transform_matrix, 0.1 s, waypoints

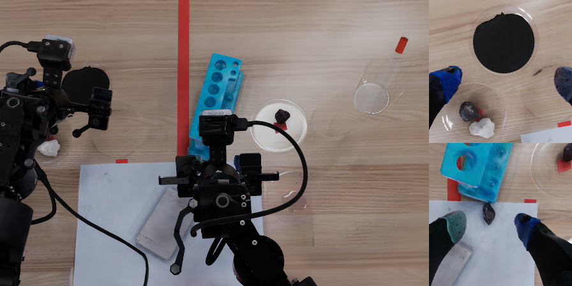R 276 -39 70, 53 0 -85, 1 -100 0, 49. L 398 190 56, 52 -11 -85, -21 -98 0, 92. Camera 45 -27 899, 30 -1 -95, -3 -100 0
right matrix: 0.848 0.013 0.530 0.276 0.013 -1.000 0.004 -0.039 0.530 0.004 -0.848 0.070; gripper: 0.049
left matrix: 0.828 -0.213 0.518 0.398 -0.182 -0.977 -0.109 0.190 0.530 -0.004 -0.848 0.056; gripper: 0.092

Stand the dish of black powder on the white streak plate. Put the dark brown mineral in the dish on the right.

right matrix: 0.841 0.028 0.540 0.276 0.022 -1.000 0.018 -0.036 0.541 -0.003 -0.841 0.071; gripper: 0.051
left matrix: 0.823 -0.220 0.525 0.400 -0.184 -0.976 -0.119 0.185 0.538 0.001 -0.843 0.059; gripper: 0.093
